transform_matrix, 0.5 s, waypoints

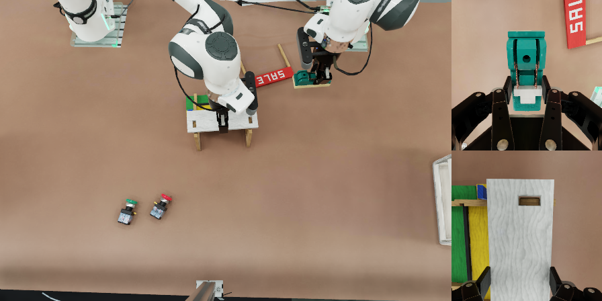R 473 21 158, 0 0 -100, 100 8 0, 74. L 321 331 173, 0 0 -100, -100 -8 0, 45. Camera 891 38 1033, -34 -1 -94, -1 100 0
right matrix: -0.075 0.997 -0.002 0.473 0.997 0.075 0.000 0.021 0.000 -0.002 -1.000 0.158; gripper: 0.074
left matrix: 0.078 -0.997 0.005 0.321 -0.997 -0.078 0.000 0.331 0.001 -0.005 -1.000 0.173; gripper: 0.045

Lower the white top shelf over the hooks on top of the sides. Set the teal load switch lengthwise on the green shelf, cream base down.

right matrix: -0.074 0.997 -0.016 0.471 0.997 0.074 -0.003 0.021 -0.002 -0.016 -1.000 0.150; gripper: 0.034
left matrix: 0.081 -0.997 0.001 0.321 -0.997 -0.081 -0.001 0.331 0.001 -0.001 -1.000 0.173; gripper: 0.005
